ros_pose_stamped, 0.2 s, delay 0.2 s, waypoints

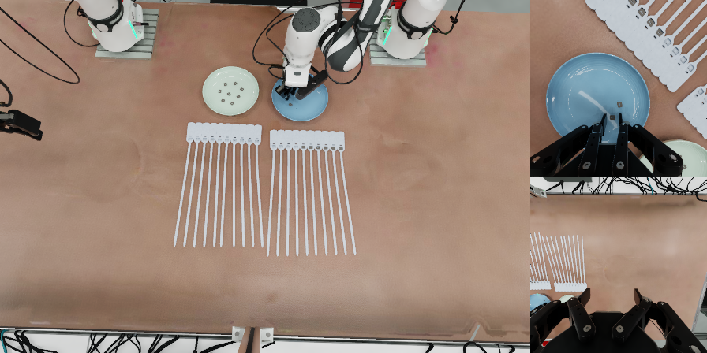R 579 -482 409, -9 0 -100, -3 -100 1, 89. L 224 107 27, -1 -3 -100, 68 -73 2, 28. Camera 860 20 1022, -31 1 -95, -2 100 1
right_pose: {position: {x: 0.5791, y: -0.4819, z: 0.4087}, orientation: {x: 0.999, y: -0.017, z: -0.045, w: 0.002}}
right_gripper: {position: 0.0888}
left_pose: {position: {x: 0.2243, y: 0.1068, z: 0.0272}, orientation: {x: 0.931, y: 0.364, z: -0.009, w: 0.013}}
left_gripper: {position: 0.0275}

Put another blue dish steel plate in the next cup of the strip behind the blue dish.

left_pose: {position: {x: 0.2222, y: 0.1070, z: 0.0209}, orientation: {x: 0.931, y: 0.364, z: -0.012, w: 0.014}}
left_gripper: {position: 0.0274}
